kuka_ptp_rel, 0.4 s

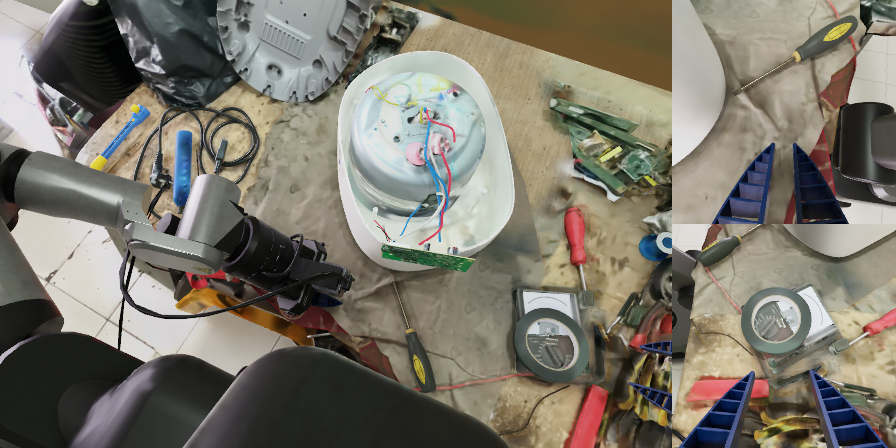R joints 49 -126 -13 -75 8 -72 -36, 309 -416 133, 5 57 -82, 100 -9 0, 54. L joints -59 80 -77 -137 -105 -31 -77, 243 49 50, 6 -65 -75, -99 -10 2, 18. Camera 134 4 769, 30 13 -95, 39 -92 0

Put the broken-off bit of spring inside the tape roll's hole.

R: GRIP(55.5)
L: PTP_REL {A1 5.36, A2 5.30, A3 7.69, A4 16.72, A5 28.80, A6 -5.32, A7 23.51}
L: GRIP(17.4)
